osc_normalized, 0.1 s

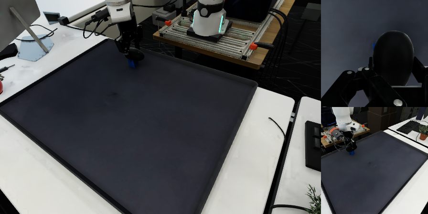R 405 -153 66, -2 1 -100, -100 0 2, 59. Camera 887 350 488, -52 -41 -75, -56 82 -6

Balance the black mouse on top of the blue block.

[0.000, 0.000, 0.000, 0.000, 0.000, 0.000, 0.57]
